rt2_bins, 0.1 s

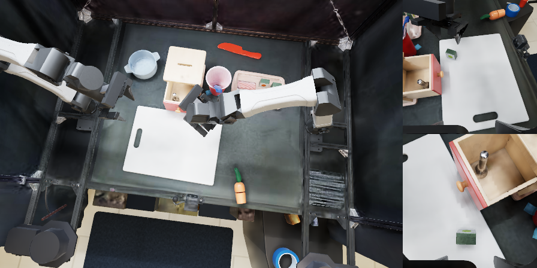R -45 -22 91, 24 40 -88, 86 -52 0, 66. L -57 238 210, -15 -68 -72, -98 21 0, 74. Camera -294 -23 954, 23 1 -97, 9 -100 1

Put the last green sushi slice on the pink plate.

0 128 129 126 128 128 127 29 128 128 128 128 128 128 0
